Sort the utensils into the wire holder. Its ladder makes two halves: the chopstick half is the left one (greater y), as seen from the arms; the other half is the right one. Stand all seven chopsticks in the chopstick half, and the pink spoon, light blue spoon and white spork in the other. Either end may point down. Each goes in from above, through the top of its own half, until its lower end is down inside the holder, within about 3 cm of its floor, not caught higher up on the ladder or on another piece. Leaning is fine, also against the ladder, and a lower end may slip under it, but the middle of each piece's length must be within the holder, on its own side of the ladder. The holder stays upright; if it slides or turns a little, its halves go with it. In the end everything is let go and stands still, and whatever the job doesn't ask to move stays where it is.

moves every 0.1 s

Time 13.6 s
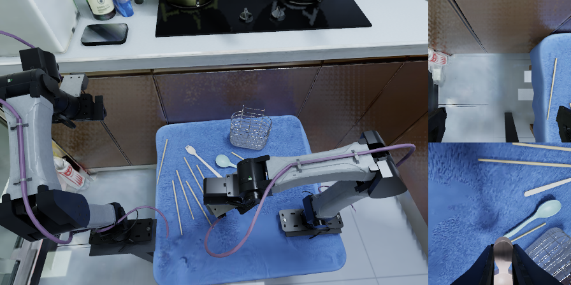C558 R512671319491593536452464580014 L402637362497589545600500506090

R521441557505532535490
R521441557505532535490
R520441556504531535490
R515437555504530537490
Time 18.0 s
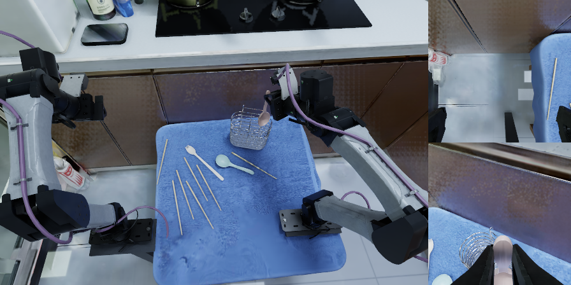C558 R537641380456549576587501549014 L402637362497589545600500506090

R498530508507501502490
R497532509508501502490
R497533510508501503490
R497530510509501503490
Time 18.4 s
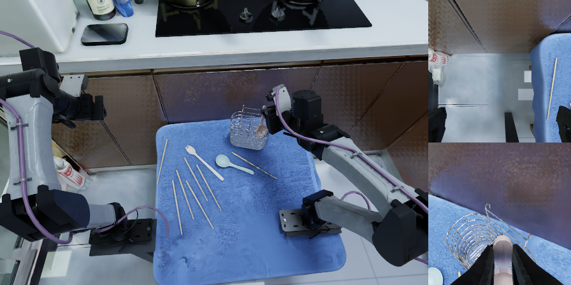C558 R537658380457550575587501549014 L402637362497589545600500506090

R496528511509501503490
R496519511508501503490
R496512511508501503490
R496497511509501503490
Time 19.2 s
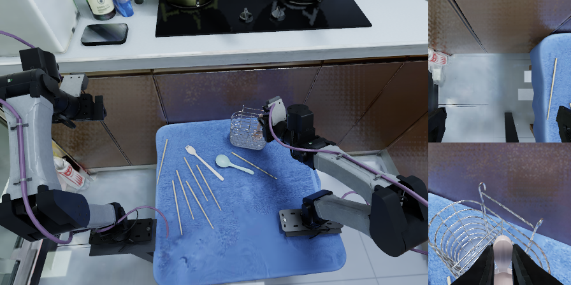C558 R536669382456546577587501549014 L402637362497589545600500506090

R499494504503501501490
R499494504503501501490
R499495503
R499495503
R499496503
R499496503
R499495503
R499496503
R499496503
R499496503
R499496503
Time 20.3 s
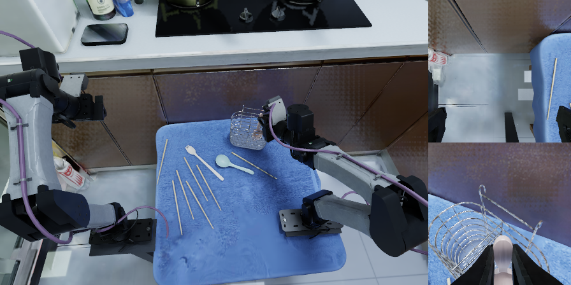C558 R536668382456545578587501549014 L402637362497589545600500506090

R499496503
R499497503
R499498502
hold
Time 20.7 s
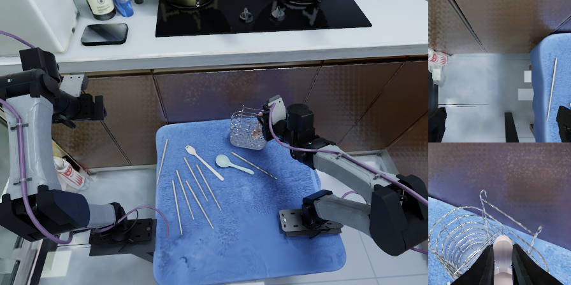C558 R535667383455543578587501549014 L402637362497589545600500506090

hold
hold
hold
R500500500500500499516
R500500500500500499516
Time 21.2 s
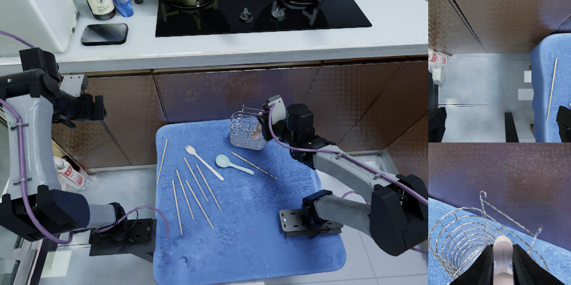C558 R535667383455543579587501549021 L402637362497589545600500506090

R500500500500500499514
hold
hold
hold
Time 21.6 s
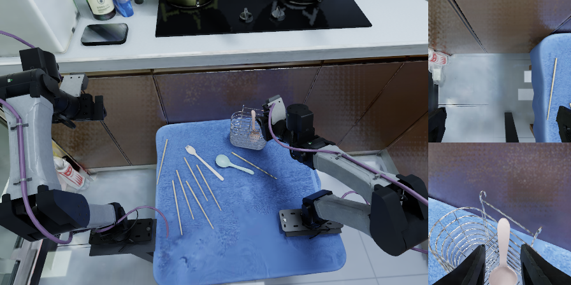C558 R535667383456543579587500549028 L402637362497589545600500506090

R502492495
R503484489499498499500
R495489470496491494500
R486494455493484490500
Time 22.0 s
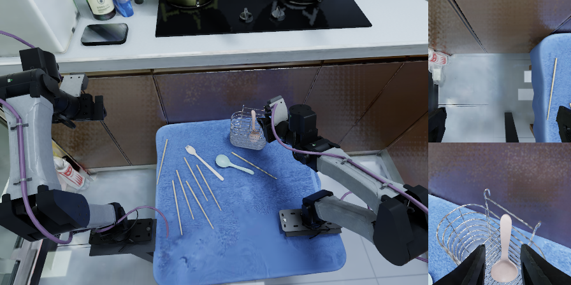C558 R535665378454544577586499551028 L402637362497589545600500506090

R478520446488476483500
R477547442484471478500
R481571448481469475500
R485583452481469475500
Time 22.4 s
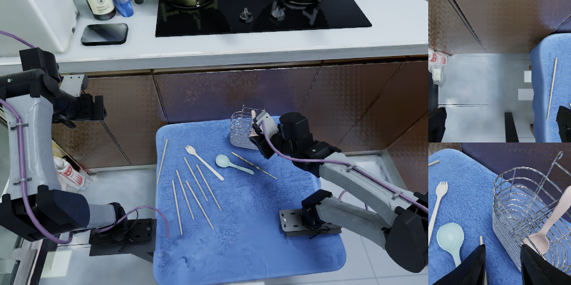C558 R528675364447561558569491572028 L402637362497589545600500506090

R490582458482471477500
R492574462485473480500
R493550471490477487500
R492534478494481492500
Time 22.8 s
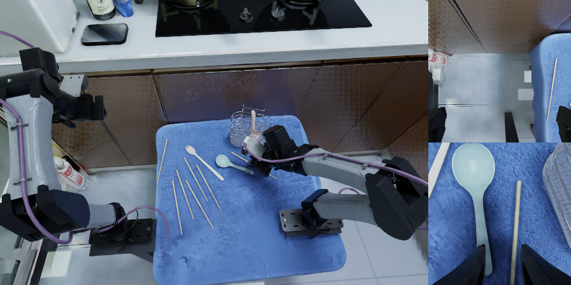C558 R527699354453581533548492587028 L402637362497589545600500506090

R493517487497486497500
R494507491499491499500
R496501494499494501500
R497501494499495501500
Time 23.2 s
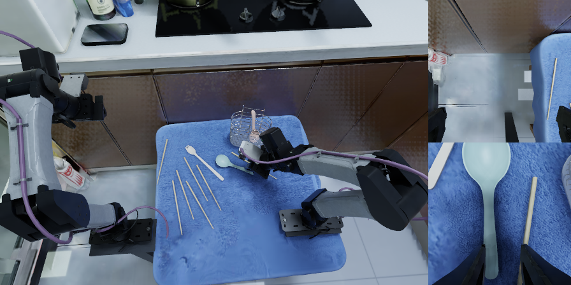C558 R526701352452583530542491590028 L402637362497589545600500506090

R498501494498496501500
R499502494498497501500
R499502493497497501500
R499502493497497501500
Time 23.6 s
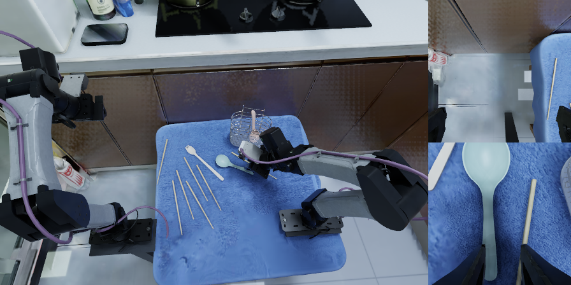C558 R526701353452582531542491590028 L402637362497589545600500506090

R499503493497497500500
R499503493497497500500
R499502493497497500500
R499502493497497501500
R499502493497497501500
R499502493497497501500
R499502493497497501500
R499502493497497500500
R500502493497498500500
R501502495
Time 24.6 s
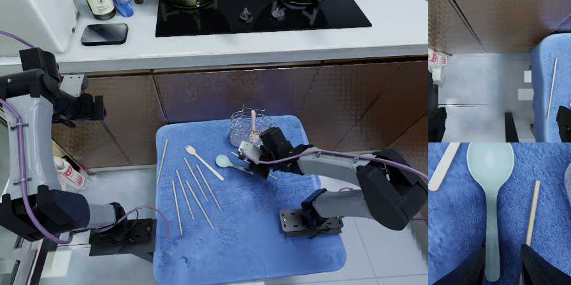C558 R525701352451582529540491591028 L402637362497589545600500506090

R501503495
R502503495
R502503495
R502503495
R502503495
R502503495
R502503495
R502503496
R502502497
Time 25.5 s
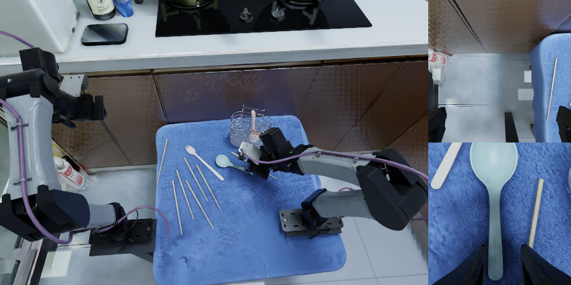C558 R525701351451582528540493591028 L402637362497589545600500506090

R502504496498499499500
R503506495497499498500
R504508494497499497500
R505509494496500496500
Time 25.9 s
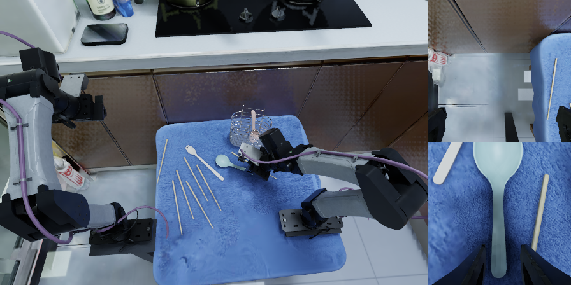C558 R526703350452584526539494592028 L402637362497589545600500506090

R505510494496500496500
R506510494496500496500
R506509495496500496500
R506509495496500496500
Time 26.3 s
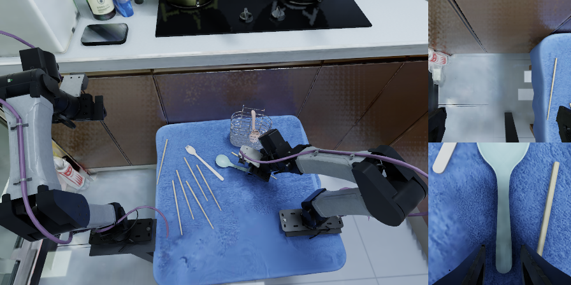C558 R527705349454586523538496592028 L402637362497589545600500506090

R505510495496500496500
R505510495496500496500
R504508497497500497500
R504508497497500497500
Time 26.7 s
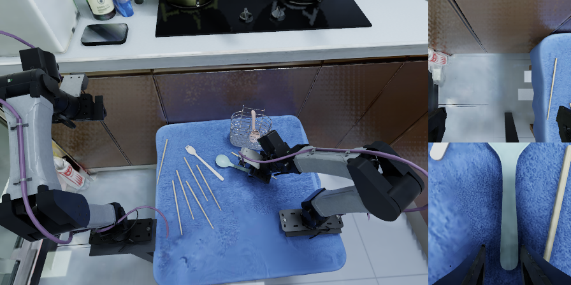C558 R528708347457588519538499593028 L402637362497589545600500506090

R504508497497500497500
R504507497497500497500
R504507497497500497500
R504508496497500497500
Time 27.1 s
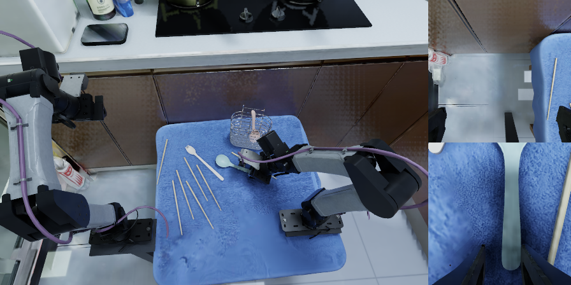C558 R528709347457589518538500593028 L402637362497589545600500506090

R500500500500500500500
R500500500
hold
hold
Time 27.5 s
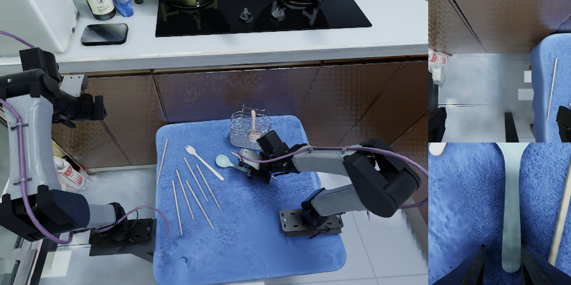C558 R528709347457589517537500593028 L402637362497589545600500506090

R502500500500501500472
R502500500500501499472
R502501500500500499487
R501500500500500499487
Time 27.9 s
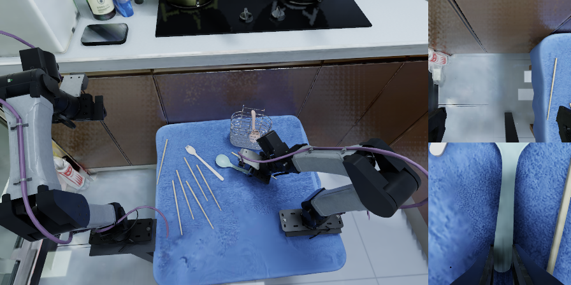C558 R528709347457588517537500593014 L402637362497589545600500506090

R502500500500501499487
R502491500
R502481500
R504464504504496494490
R504449512509491489490
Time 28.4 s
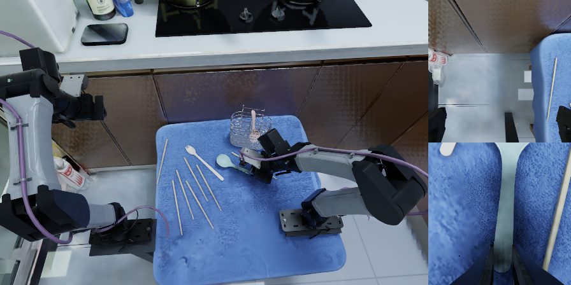C558 R528703347458589517536499593014 L402637362497589545600500506090

R507437518515484480490
R515434517518480472490
R523436514520478465490
R529436514521477461490
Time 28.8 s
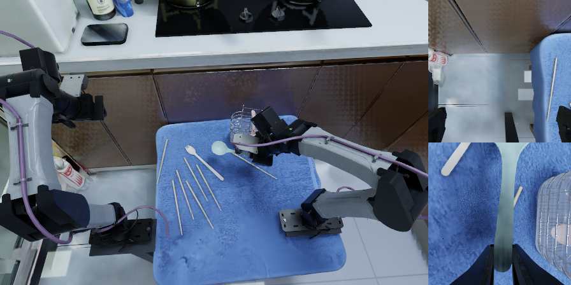C558 R527681354471591529514474596014 L402637362497589545600500506090

R532435514520477459490
R532433516520477458490
R532433518519477456490
R532433519518478455490
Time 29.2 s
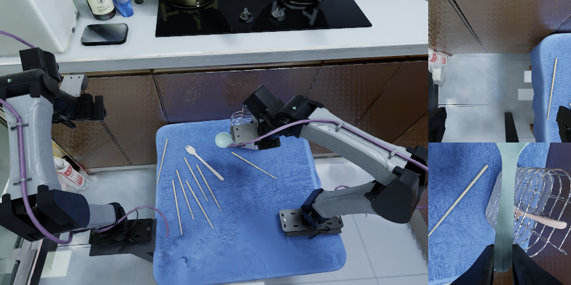C558 R530659360491589545479455587014 L402637362497589545600500506090

R531431522518478454490
R531430525517479453490
R530433528516481451490
R528436530516483450490
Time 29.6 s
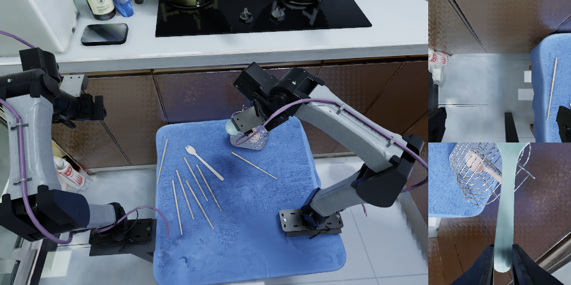C558 R533638368512579561445455570014 L402637362497589545600500506090

R526450530514485449490
R523460530512488448490
R520473526510491451490
R515480524509494455490
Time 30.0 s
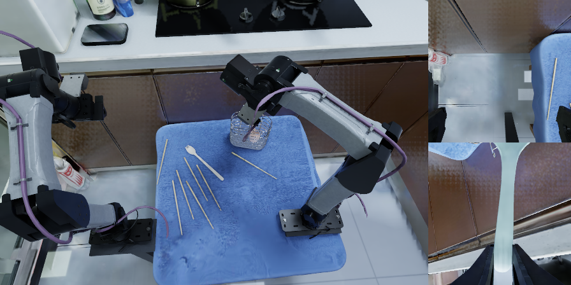C558 R536630377534562571421478557014 L402637362497589545600500506090

R512485518508496464490
R510487514507498470490
R508489509506499478490
R506490506505500484490
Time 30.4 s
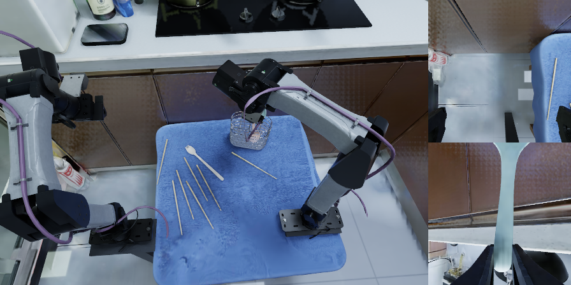C558 R537629381544551574416494554014 L402637362497589545600500506090

R505491503504500489490
R505492503504500492490
R504492502503500493490
R504493502503500493490
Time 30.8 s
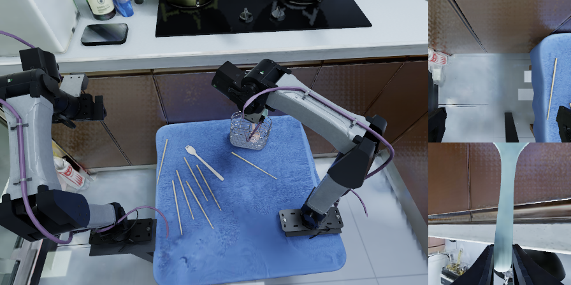C558 R537628381545549575415496553014 L402637362497589545600500506090

R504492502503501493490
R504492502504501494490
R504492502504501494490
R504492502504501494490
R504492502504501494490
R504492502504501494490
R504492502504501494490
R504492502504501494490
R504493501503501495490
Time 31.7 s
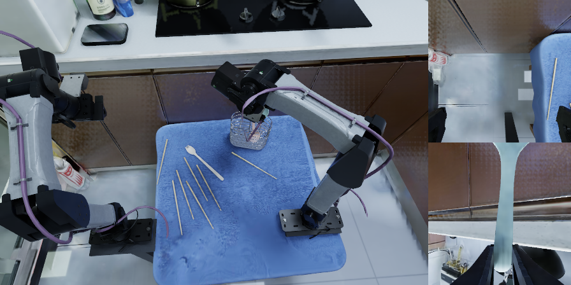C558 R538628381546547575416497554014 L402637362497589545600500506090

R503495501502500496490
R502496500
R501497500
R501497500
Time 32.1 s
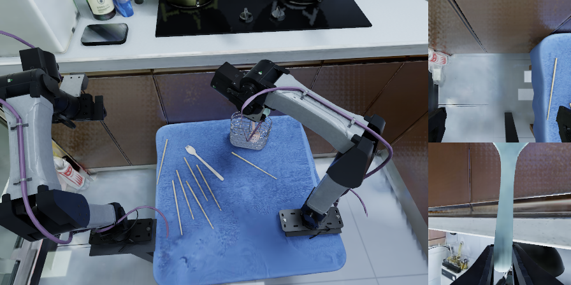C558 R538627382547545576416498554014 L402637362497589545600500506090

R501498500
R501498500
R501498500
R501498500
R501498500
R501498500
R502506499500500498490
R503515499499500497490
R503527499
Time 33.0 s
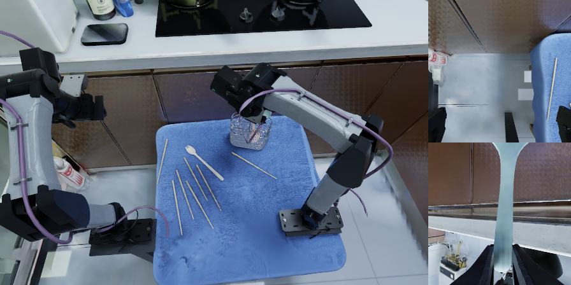C558 R539631382549544575416503553014 L402637362497589545600500506090

R502533499
R501538500503499502490
R500541501504499504490
R498544502505500505490
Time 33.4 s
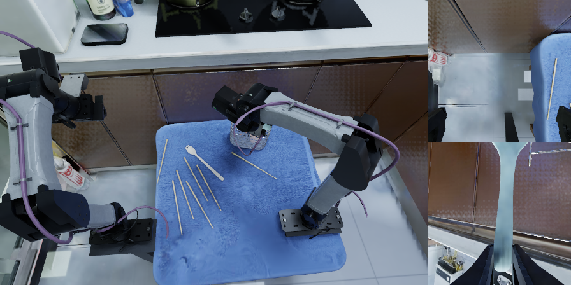C558 R540646381551544574415508553014 L402637362497589545600500506090

R496546503505500506490
R496547503504500506490
R496547503504500505490
R496538504503500505490
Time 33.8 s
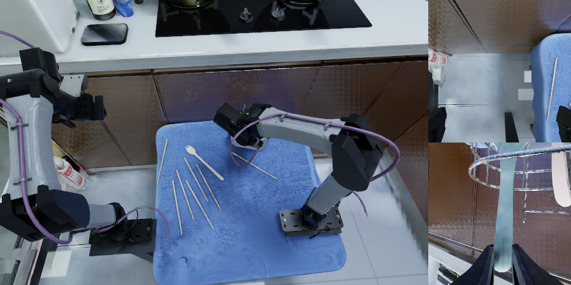C558 R540661380550543575415505553014 L402637362497589545600500506090

R495532504503500504490
R495519504503500504490
R496509503502500503490
R497503503502500503490
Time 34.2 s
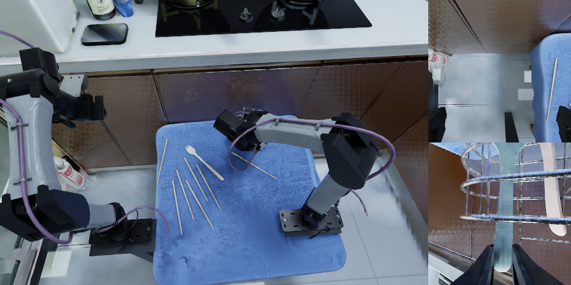C558 R540667381549543576415503553014 L402637362497589545600500506090

R498502502
R499502501
R500502500
R500503500
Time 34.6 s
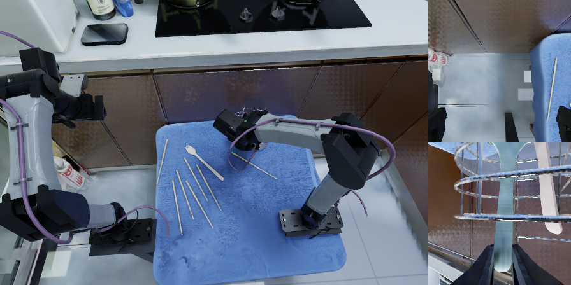C558 R539667381548543576415501553014 L402637362497589545600500506090

R501503500
R500503500
R501503500
R501503499
R501503499
R501503499
R501503499
R501503499
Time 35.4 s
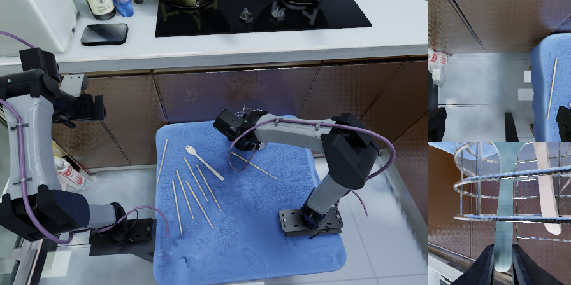C558 R539667381548543576415501553014 L402637362497589545600500506090

R501502500
hold
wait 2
R500501500499500500516
R500501500499500500516
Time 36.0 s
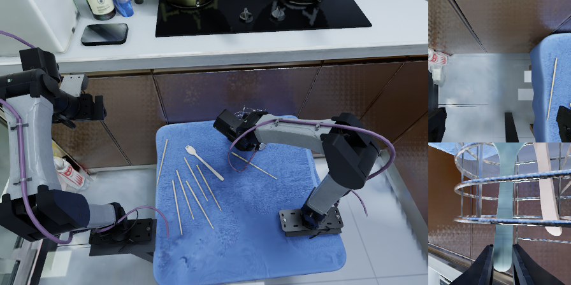C558 R539668381548543576415501553021 L402637362497589545600500506090

R500501500499500500514
hold
hold
hold
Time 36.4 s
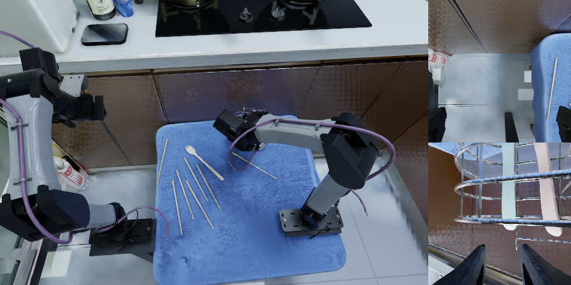C558 R539668381548543576415501553028 L402637362497589545600500506090

R499493496499501501500
R497485491
R500486482498507511500
R503490475498512521500
